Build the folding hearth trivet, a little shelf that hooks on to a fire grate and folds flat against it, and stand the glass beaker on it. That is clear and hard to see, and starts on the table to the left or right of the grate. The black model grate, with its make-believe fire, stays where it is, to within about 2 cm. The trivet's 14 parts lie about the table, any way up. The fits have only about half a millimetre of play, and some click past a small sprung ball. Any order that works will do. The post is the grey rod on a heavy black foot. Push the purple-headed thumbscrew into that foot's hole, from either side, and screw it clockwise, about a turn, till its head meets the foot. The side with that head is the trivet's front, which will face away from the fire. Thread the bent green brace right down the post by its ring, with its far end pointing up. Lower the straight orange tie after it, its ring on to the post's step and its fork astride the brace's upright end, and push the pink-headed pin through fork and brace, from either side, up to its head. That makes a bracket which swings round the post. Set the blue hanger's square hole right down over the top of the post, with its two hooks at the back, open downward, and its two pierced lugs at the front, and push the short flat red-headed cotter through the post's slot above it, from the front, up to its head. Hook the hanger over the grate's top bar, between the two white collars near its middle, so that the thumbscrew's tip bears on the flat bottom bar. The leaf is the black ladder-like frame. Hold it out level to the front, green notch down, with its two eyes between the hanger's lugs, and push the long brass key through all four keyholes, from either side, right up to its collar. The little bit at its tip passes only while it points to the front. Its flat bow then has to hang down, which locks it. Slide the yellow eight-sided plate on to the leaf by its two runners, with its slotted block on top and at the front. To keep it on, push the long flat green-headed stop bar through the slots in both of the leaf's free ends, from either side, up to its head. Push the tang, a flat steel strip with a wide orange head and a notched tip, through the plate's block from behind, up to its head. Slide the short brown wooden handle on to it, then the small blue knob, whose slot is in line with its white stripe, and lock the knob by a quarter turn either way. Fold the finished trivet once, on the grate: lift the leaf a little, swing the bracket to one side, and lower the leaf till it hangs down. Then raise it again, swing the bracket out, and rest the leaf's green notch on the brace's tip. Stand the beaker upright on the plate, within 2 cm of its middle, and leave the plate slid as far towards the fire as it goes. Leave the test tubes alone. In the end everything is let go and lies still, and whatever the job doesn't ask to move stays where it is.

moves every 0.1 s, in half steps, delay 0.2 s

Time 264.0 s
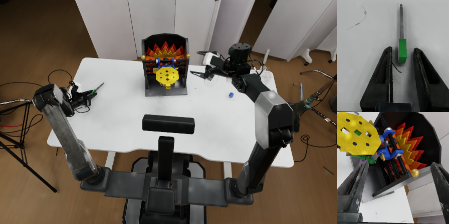C560 R530645393420527553532446577075 L399724412550537578585496447026

L504500502502500500475
L504500502500502502488
L504502500498502500493
L504502500498500500493
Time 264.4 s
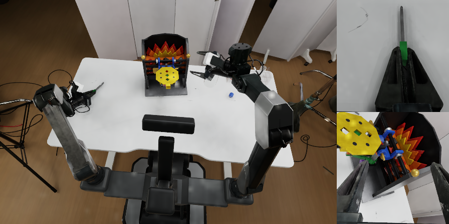C560 R530645393420527553532446577075 L399724413550537578585497447008

L502500500500500500493
hold
hold
hold
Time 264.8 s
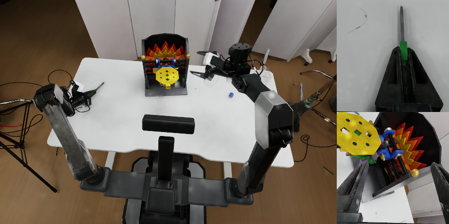C560 R530645393420527553532446577075 L400724413550537578585497447008

hold
L510478499504504504494
L520458498507508507493
L538446501517514515494
L549440506526520520493
L558446503528522522493
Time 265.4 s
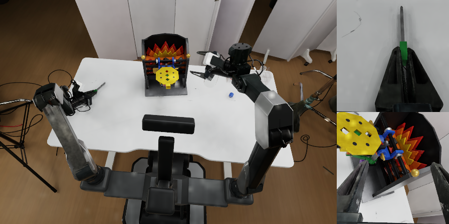C560 R530645393420527553532446577075 L403720412552536577582503443008

L560446501528522522493
L560446499528522522493
L560446497530522519494
L560446493530522519493
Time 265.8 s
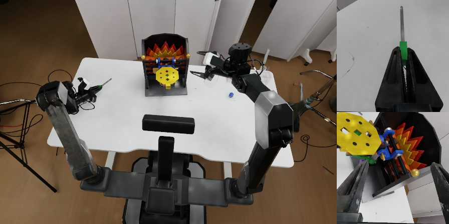C560 R530645393420527553532446577075 L414711412558532575571524434008

L559448491530522519494
L561446489532522517494
L561448487532520517494
L561450483532520517493
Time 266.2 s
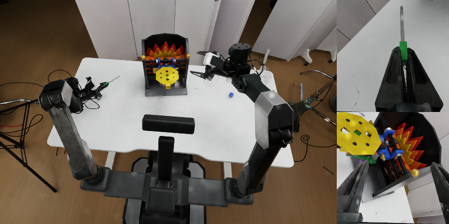C560 R530645393420527553532446577075 L426702411565525571557546432008

L560448479532520517493
L558448477532520517493
L558448475534520517493
L558448473533520515493
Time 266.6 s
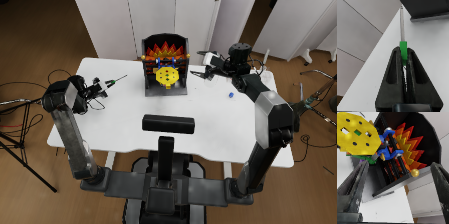C560 R530645393420527553532446577075 L437694407571520567541565436008

L557450469533520515493
L557450465535520513493
L555450463535520513493
L555452461535520513493
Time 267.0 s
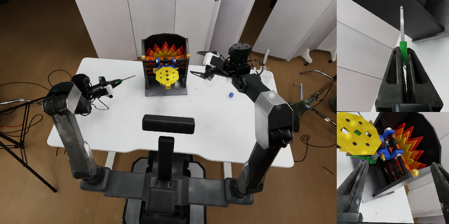C560 R530645393420527553532446577075 L448685401578514561526581448008

L553452459535518511493
L550452455535518511493
L550454453535518511493
L548452452537518509493
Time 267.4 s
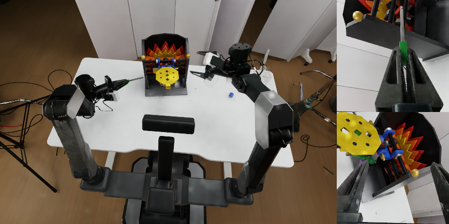C560 R530645393420527553532446577075 L458678394584509554513593465008

L544456452535518509493
L527470467523512506493
L522472472520510502493
L522476472520508502493
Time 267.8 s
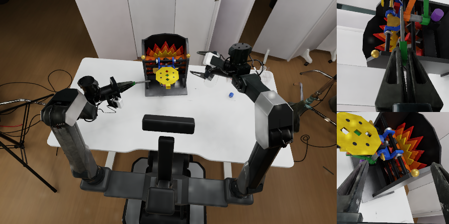C560 R530645393420527553532446577075 L466670385589503545504599484008

L521476470520508504493
L518478476518508502493
L517482484514504501493
L517488492510502501493
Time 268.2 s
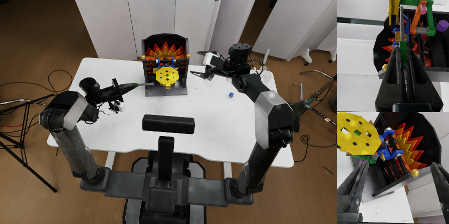C560 R530645393420527553532446577075 L469667381591501541502600494008

L516488495508502501493
L516486495506502499493
L516486497508502499493
L516486497508502499493
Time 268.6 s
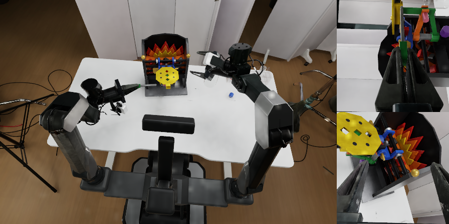C560 R530645393420527553532446577075 L472667380592500540501600497008

L510488499508500499493
L506490499
L502492500
L500494500
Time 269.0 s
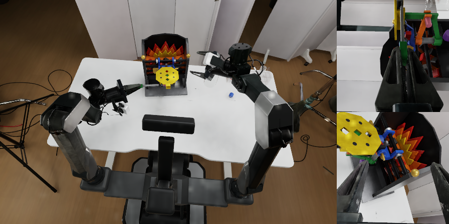C560 R530645393420527553532446577075 L474666379592499540501600499008

L500494502
L500492502
L500496500
hold
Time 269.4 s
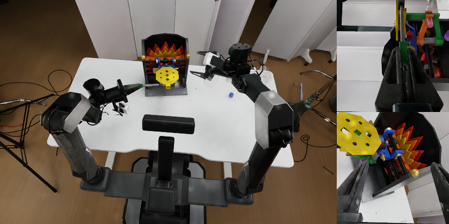C560 R530645393420527553532446577075 L474666379592499539501600500008

hold
hold
hold
L504500502496502502493
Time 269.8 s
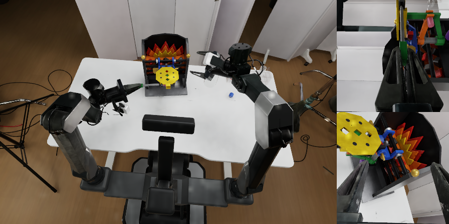C560 R530645393420527553532446577075 L474665379592499540501600500008

L510500503490502503493
L512500501492502501493
L510500501
L508502501
L508502503
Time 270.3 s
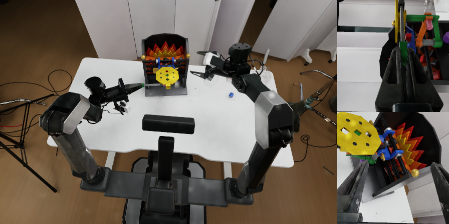C560 R530645393420527553532446577075 L476665379592501539500600498008

L512502501
L514502501
L510502501
L506502501
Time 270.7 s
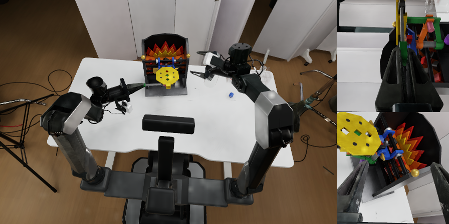C560 R530645393420527553532446577075 L478665379592501539500600498008

hold
hold
hold
hold
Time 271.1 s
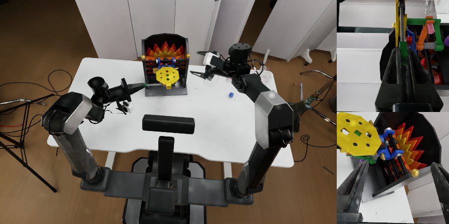C560 R530645393420527553532446577075 L478665379592501539500600498008

L514500501
L528500502498498500493
L522500502
L520500500
L518500502
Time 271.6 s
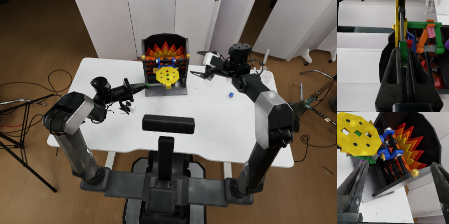C560 R530645393420527553532446577075 L482665380592501539500600497008

L522500500
L512500501
L510500501
L512500501
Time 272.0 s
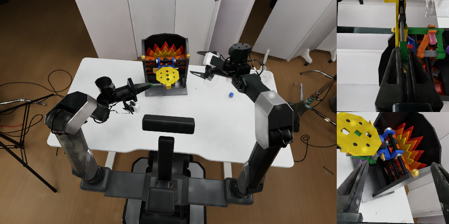C560 R530645393420527553532446577075 L485665380592501539500600497008

L516500501
L516500501
L514500501
L506500499
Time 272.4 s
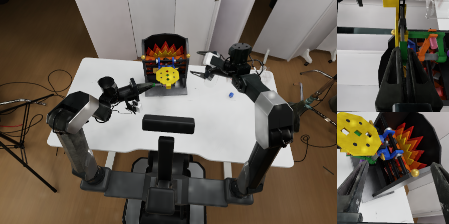C560 R530645393420527553532446577075 L488665380592501540500600497008

hold
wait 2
L504500500
L506500499498502500493
L508500499
